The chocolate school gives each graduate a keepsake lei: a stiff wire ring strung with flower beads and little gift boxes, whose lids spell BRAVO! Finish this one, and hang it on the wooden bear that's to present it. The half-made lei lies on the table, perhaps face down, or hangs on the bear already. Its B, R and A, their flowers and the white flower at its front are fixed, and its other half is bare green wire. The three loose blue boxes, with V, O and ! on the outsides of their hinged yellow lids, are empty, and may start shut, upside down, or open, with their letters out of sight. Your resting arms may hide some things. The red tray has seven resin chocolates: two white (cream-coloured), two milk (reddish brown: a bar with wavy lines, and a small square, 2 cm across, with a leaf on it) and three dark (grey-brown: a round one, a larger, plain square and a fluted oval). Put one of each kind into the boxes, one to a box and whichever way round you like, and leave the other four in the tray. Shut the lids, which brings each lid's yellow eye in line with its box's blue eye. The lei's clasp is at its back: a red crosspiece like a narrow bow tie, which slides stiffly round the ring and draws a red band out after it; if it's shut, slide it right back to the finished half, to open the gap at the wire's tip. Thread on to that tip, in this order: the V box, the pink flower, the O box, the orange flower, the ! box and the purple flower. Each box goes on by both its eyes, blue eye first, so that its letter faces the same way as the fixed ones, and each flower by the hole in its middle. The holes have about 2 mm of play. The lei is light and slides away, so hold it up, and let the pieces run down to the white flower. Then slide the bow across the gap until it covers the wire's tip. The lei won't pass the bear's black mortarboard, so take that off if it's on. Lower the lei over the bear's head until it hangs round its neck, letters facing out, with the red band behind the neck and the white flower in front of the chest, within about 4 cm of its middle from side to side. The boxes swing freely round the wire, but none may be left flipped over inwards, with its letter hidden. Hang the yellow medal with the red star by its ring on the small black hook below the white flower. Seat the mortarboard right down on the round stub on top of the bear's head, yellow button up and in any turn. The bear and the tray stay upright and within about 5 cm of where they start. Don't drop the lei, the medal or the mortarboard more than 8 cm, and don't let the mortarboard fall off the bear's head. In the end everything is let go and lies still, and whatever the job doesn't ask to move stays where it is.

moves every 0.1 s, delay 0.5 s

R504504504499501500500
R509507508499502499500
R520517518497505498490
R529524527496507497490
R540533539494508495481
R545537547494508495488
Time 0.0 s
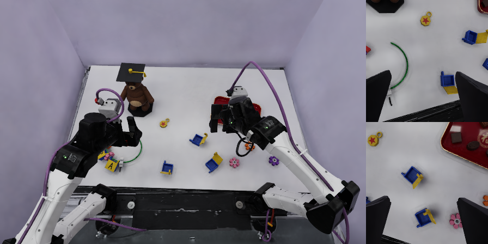C559 R539682362476567570597517517087 L454674349533555577594475478087

R546537550495508495482
R544536550496507495490
R542533549497506495483
R542531550497506495490
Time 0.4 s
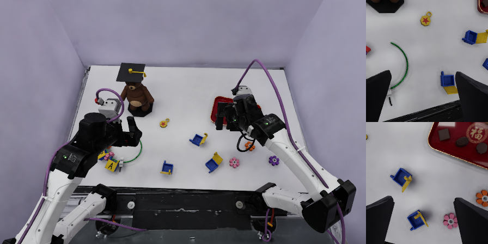C559 R547687366483571568598516507076 L454674349533555577594475478087

R546529554498507495493
R549525561499508495500
R546518560501508495500
R543516556502507494500
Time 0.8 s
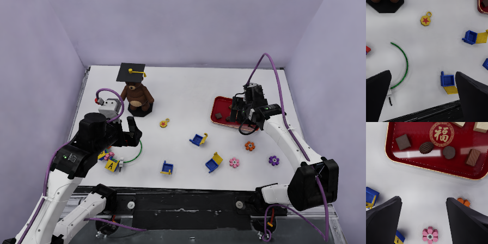C559 R564702379497580560599511491056 L454674349533555577594475478087

R532508543503505495500
R525502534503503495500
R515494524504501496500
R510490518505500496500
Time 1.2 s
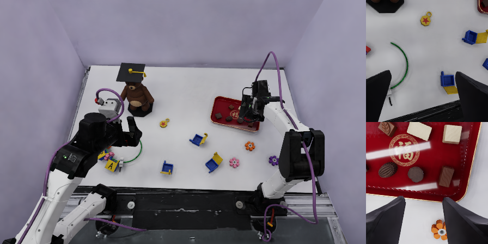C559 R579717391507586550598505479047 L454674349533555577594475478087

R506489513504500496500
R505490512504500497500
R505490512504500497500
R505490512504500497500
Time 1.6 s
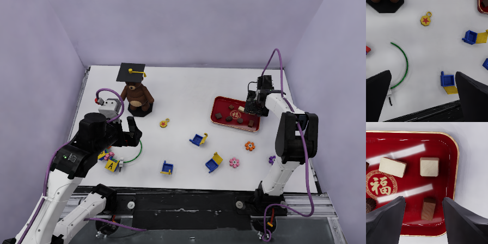C559 R588724401512588547596502473047 L454674349533555577594475478087

R504491511504499497500
R503495507502499498500
R502499503
hold
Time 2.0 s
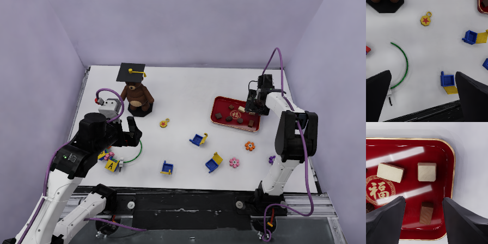C559 R589724402513587547596501472047 L454674349533555577594475478087

hold
hold
hold
hold
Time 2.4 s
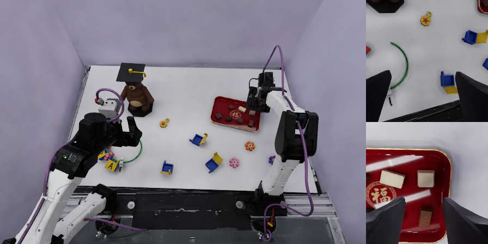C559 R590721405514585550596500473047 L454674349533555577594475478087

R500503501497500501500
R501505502495501502500
R503513505489501503500
R503520502484501505500
R502520498484500505500
R499521491485500505500
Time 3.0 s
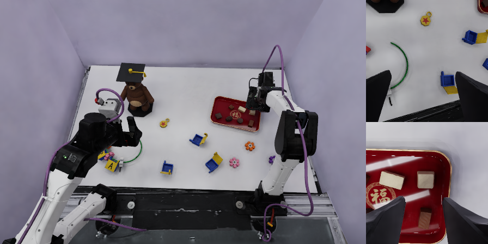C559 R590721405514585550596499473047 L454674349533555577594475478087

R496518487487499505500
R496514490490499504500
R496511492492499504500
R497510491494499503500
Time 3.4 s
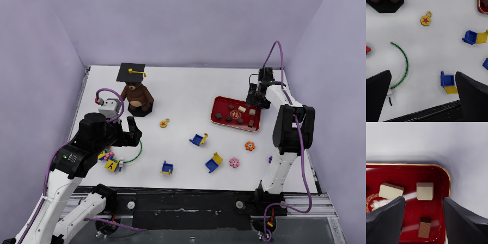C559 R592725411514589544596499472047 L454674349533555577594475478087

R497510492495499503500
R497510493496500503500
R496510493497500503500
R496510493497500503500
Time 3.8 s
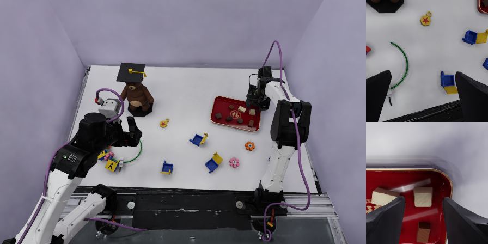C559 R592729410512592536596498472047 L454674349533555577594475478087

R496508494498500502500
R496508494498500502500
R496508493498500502500
R496508492497500502494
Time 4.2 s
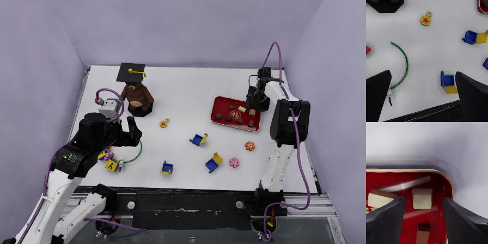C559 R592731409512593534596498472047 L454674349533555577594475478087

R496508492497500502494
R496508492497500502489
R497508492497500502489
R498505494498500502489
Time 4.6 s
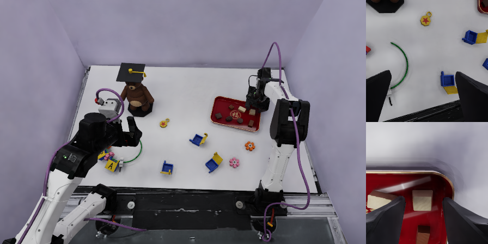C559 R592731410512593534596498472047 L454674349533555577594475478087

R498502497499500501489
R499500499500500501489
R500500500500500500489
R501500500500500500489
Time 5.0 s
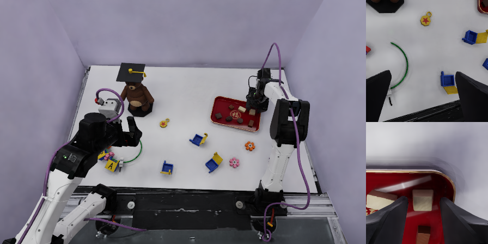C559 R592732409511594533596499473038 L454674349533555577594475478087

R501500500500500500494
R501500500500500500494
R501500500500500500494
R501500500500500500504
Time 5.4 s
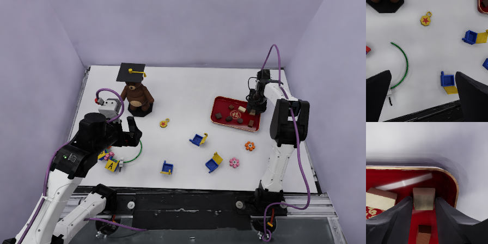C559 R591733408510594532596499473028 L454674349533555577594475478087

hold
hold
R500496500500500500490
R500491500
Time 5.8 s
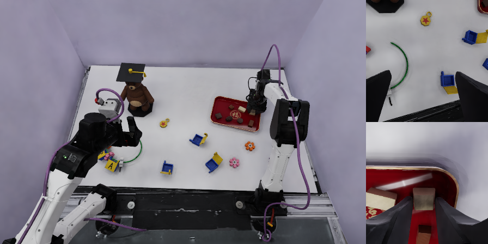C559 R591733408510594532596500473028 L454674349533555577594475478087

R500480500
R500468500
R491461500499497500490
R483454503500493499490
R459457500498484499490
R438462496496475498490
R418467489493467497490
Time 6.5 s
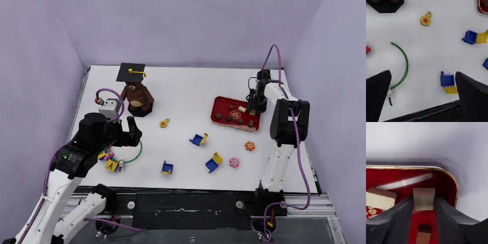C559 R591733407509595531596499473027 L454674349533555577594475478087

R411472483492463497490
R414478475490462496490
R419484468488462495490
R424485460487461494490
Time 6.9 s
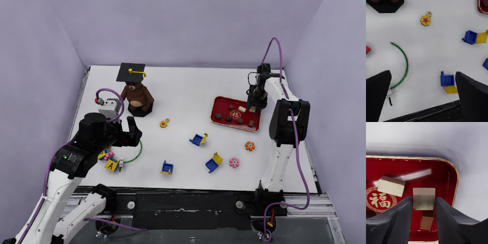C559 R587725408508595529598499478027 L454674349533555577594475478087

R426483456488461494490
R432481451489461494490
R437481450490463495490
R442481444490462494490
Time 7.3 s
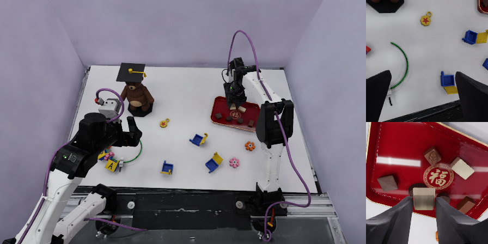C559 R559718405500597525599496514027 L454674349533555577594475478087

R444481440489462494490
R453486442490465493490
R462491446491468494490
R482504461493478495490
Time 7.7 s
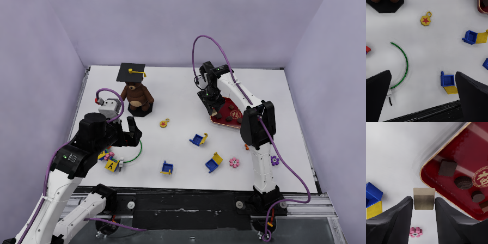C559 R534714394497599515586495550027 L454674349533555577594475478087

R497513475495486496490
R508521487496493497490
R510521494499496499490
R507511500503497503490
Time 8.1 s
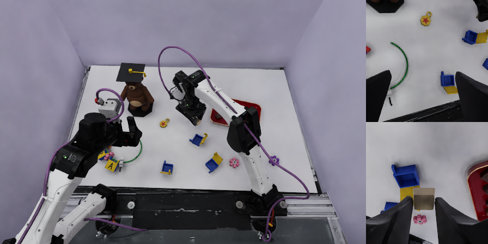C559 R515711378498600507562496578027 L454674349533555577594475478087

R505504503505498504490
R504495505506498506490
R503491505506498506490
R504491503505497505490
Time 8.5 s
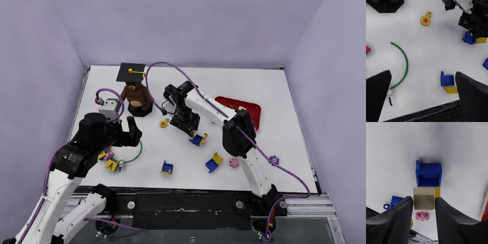C559 R514720368505600496550501586027 L454674349533555577594475478087

R505492502504497504490
R503491501503497503490
R502490501503498503490
R500487502504498503490
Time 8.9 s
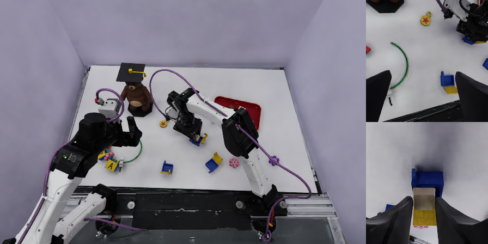C559 R516726368505600496550501586027 L454674349533555577594475478087

R500485501503498503490
R500483501503498503490
R499482501503498503490
R500482501503498503490
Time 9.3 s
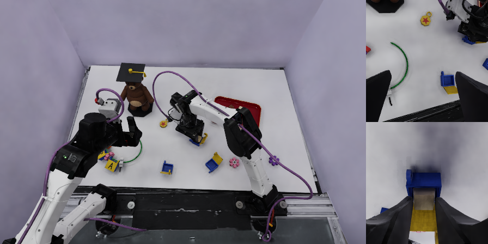C559 R518729368504600497550500587027 L454674349533555577594475478087

R500483500503498503490
R500485500502499502490
R500490499
R500498499
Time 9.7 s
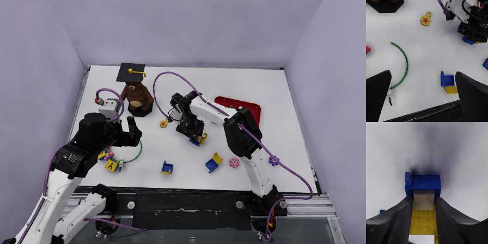C559 R519729368503600498550500587027 L454674349533555577594475478087

R500502499
R500502499
R500502499
hold
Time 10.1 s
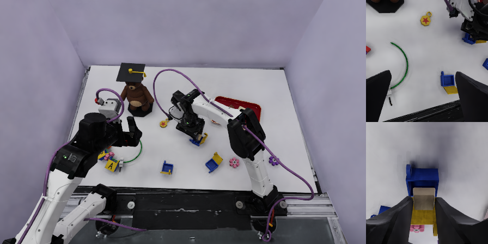C559 R518725369500600502549499587027 L454674349533555577594475478087

R499502500
R499502501
R499502501
R498502501
R499502501
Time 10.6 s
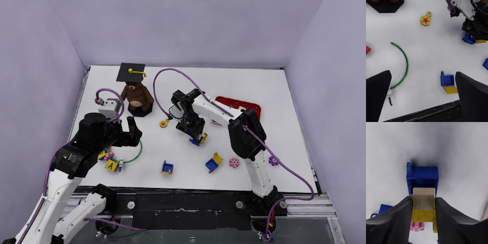C559 R518725369500600501549499587027 L454674349533555577594475478087

R499503501
R500503500
R500502500
hold
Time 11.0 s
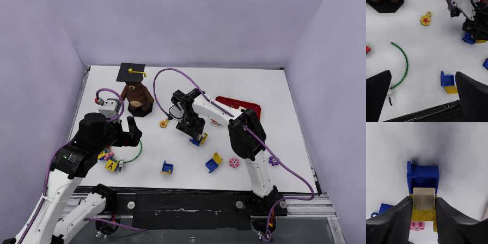C559 R518724368500600501549499587027 L454674349533555577594475478087

hold
hold
R500502500
R500504499
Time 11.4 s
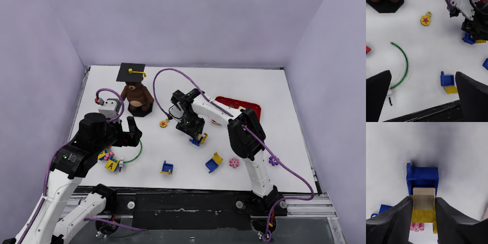C559 R518725369501600501549499587027 L454674349533555577594475478087

R500507499
R500510498
R501511497
R502512496
R503512496
R502510496
R502509496
R500509497
R498509498
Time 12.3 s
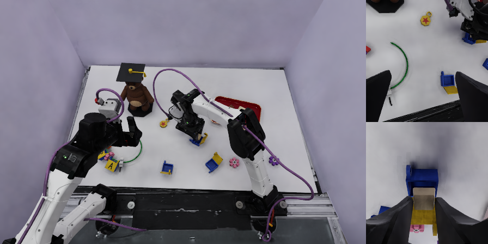C559 R518726369500600501549499587027 L454674349533555577594475478087

R498509499
R497507500
R496503501
R496500501
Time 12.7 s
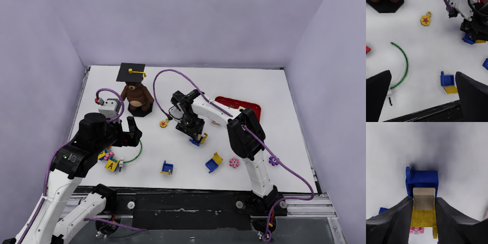C559 R518726369500600501549499587027 L454674349533555577594475478087

R496499501
R497500500
R497500500
R497500500
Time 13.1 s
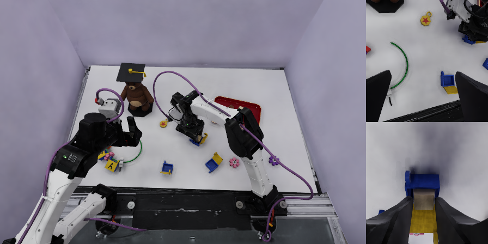C559 R518729369502600499549500587027 L454674349533555577594475478087

R498500500
R498500500
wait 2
R499500500501501500530
R499500500501501500530
R500500500500501500526
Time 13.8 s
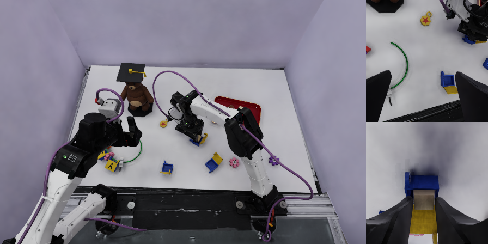C559 R518729369501600500549499587027 L454674349533555577594475478087

hold
hold
hold
hold
